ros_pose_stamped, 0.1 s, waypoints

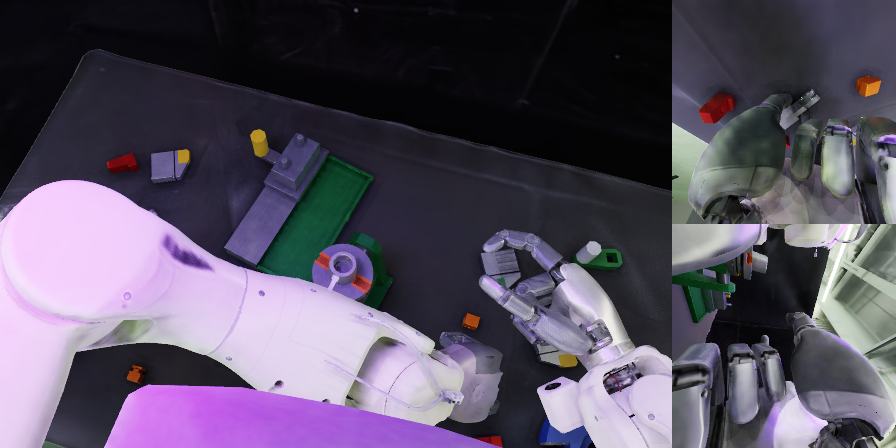R 424 -114 199, 10 99 6, -87 5 49, 46, tips -49 -65 202, -45 -120 202, -21 -75 99, -2 -79 92, 15 -87 82. L 319 -124 11, 25 8 -96, 32 -95 1, 28, tips -46 79 197, -45 116 198, -20 75 102, 0 77 96, 19 83 84. Camera 187 3 796, 38 9 -92, 24 -97 0
right_pose: {position: {x: 0.4236, y: -0.1139, z: 0.1991}, orientation: {x: -0.316, y: 0.606, z: 0.611, w: 0.399}}
right_gripper: {position: 0.0462}
right_thumb: {thumb_x: -0.0488, thumb_y: -0.0655, thumb_z: 0.2015}
right_index: {index_x: -0.0453, index_y: -0.1196, index_z: 0.2018}
right_middle: {middle_x: -0.0210, middle_y: -0.0753, middle_z: 0.0989}
right_ring: {ring_x: -0.0022, ring_y: -0.0788, ring_z: 0.0925}
right_little: {little_x: 0.0148, little_y: -0.0870, little_z: 0.0816}
left_pose: {position: {x: 0.3186, y: -0.1238, z: 0.0108}, orientation: {x: -0.978, y: -0.161, z: -0.132, w: 0.018}}
left_gripper: {position: 0.0275}
left_thumb: {thumb_x: -0.0457, thumb_y: 0.0792, thumb_z: 0.1968}
left_index: {index_x: -0.0449, index_y: 0.1162, index_z: 0.1982}
left_middle: {middle_x: -0.0197, middle_y: 0.0747, middle_z: 0.1020}
left_ring: {ring_x: 0.0004, ring_y: 0.0766, ring_z: 0.0956}
left_little: {little_x: 0.0187, little_y: 0.0831, little_z: 0.0844}

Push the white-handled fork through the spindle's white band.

right_pose: {position: {x: 0.4235, y: -0.1139, z: 0.1993}, orientation: {x: -0.316, y: 0.606, z: 0.611, w: 0.399}}
right_gripper: {position: 0.0474}
right_thumb: {thumb_x: -0.0487, thumb_y: -0.0657, thumb_z: 0.2015}
right_index: {index_x: -0.0448, index_y: -0.1185, index_z: 0.2015}
right_little: {little_x: 0.0147, little_y: -0.0871, little_z: 0.0816}
left_pose: {position: {x: 0.3185, y: -0.1239, z: 0.0123}, orientation: {x: -0.978, y: -0.161, z: -0.132, w: 0.018}}
left_gripper: {position: 0.0000}
left_thumb: {thumb_x: -0.0395, thumb_y: 0.0895, thumb_z: 0.1912}
left_index: {index_x: -0.0397, index_y: 0.1027, index_z: 0.1922}
left_middle: {middle_x: -0.0198, middle_y: 0.0748, middle_z: 0.1019}
left_ring: {ring_x: 0.0003, ring_y: 0.0767, ring_z: 0.0955}
